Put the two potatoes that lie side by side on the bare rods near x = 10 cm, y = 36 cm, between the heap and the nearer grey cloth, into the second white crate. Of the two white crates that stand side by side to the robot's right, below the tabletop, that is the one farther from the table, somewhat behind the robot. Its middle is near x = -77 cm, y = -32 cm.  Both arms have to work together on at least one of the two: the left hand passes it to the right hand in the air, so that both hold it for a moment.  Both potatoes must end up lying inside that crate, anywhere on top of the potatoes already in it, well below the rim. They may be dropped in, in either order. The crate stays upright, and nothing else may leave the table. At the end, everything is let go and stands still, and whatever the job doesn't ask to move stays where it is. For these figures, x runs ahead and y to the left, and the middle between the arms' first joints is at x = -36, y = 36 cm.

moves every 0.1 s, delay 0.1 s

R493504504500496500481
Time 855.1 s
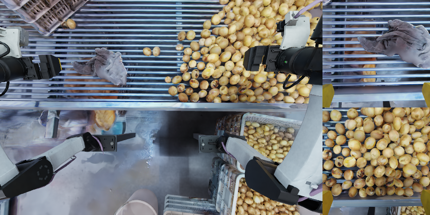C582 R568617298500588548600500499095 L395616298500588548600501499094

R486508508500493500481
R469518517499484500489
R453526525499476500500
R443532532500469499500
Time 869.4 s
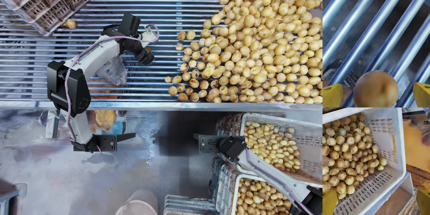C582 R656702149557579476570439464085 L470685340537590523556498417075

R510433571503484492500 L500503504501498501460
R507437575503483492500 L499503503500498501460
R502444580505483492500 L499503503500498501460
R499449582505482493500 L499505500499498501460
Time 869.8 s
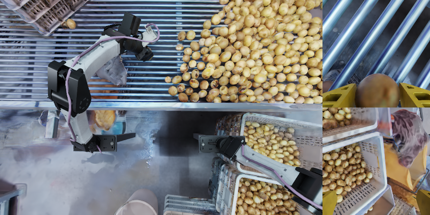C582 R659682168566574486570433475085 L470685341537590524557499418044

R495454585506481494500 L499504500499498501460
R493458586507481494500 L499504500499499501460
R488463588508480495500 L499504500
R484467589508479495500 L499504500
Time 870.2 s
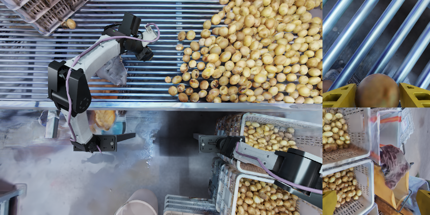C582 R658667193572570501569429488085 L470685341537590524558498418044

R479471589508478496500 L499498500
R476473589509478496500 L498493499
R472476589509477497500 L498477497501501499490
R469479588510476497500 L497462494502501497490
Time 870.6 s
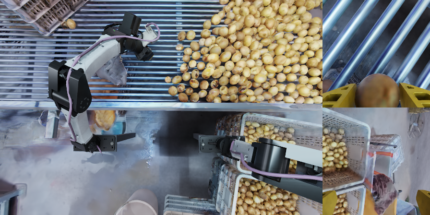C582 R654658219572566521567426501085 L470685341536590523558498418044

R465482586510475497500 L497446491504503492490
R461484584510474498500 L499430489506504487490
R458485583510473498500 L503422486509507481490
R455485582510472497500 L504426483509508478490
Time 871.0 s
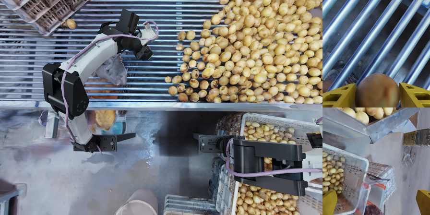C582 R644653246566562544562423515085 L471676339540588525557497418044

R451487580510472497500 L504440482509509477490
R449487578511471497500 L507449484510510476490
R447486575511470497500 L509453485511511475490
R447484573512470496500 L511451487513512474490
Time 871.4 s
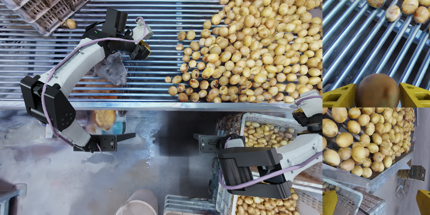C582 R629650271549557566554421528085 L471664334556579527552492415044

R444483570513469496500 L512448488514512473490
R441482568514468496500 L513447489515511472490
R437481563515468496500 L513448488516511472490
R434481561516467496500 L512449488516511472490
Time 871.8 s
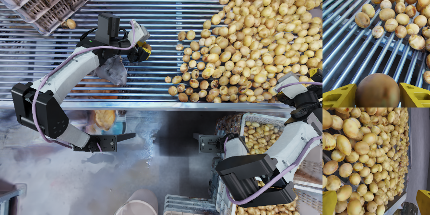C582 R612648293525550583541417538085 L474659331572564528544489411044

R429483556516467497500 L511449488516511472490
R427484552516467498500 L511448488516511471490
R423484545517467498500 L510449487517511471490
R422482540517467499500 L509448486517511471490
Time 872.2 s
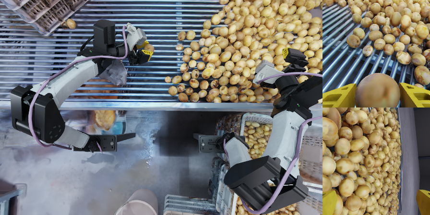C582 R589645310495540592525412540085 L478655328585545527536488408044

R419481533517466500500 L508448485517511472490
R417480528518466500500 L508448485518510473490
R415480521518466501500 L506452486517510476490
R413480515518466501500 L504460486515509478490
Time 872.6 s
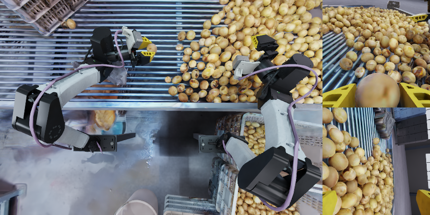C582 R564644322462529588512407535085 L481648325594522525528490405044

R413481508518466502500 L503469488512508483490
R413481503518466502500 L501477488510506488490
R414480497518466503500 L499479490508505492490
R414478493518465503500 L498481491507504495490
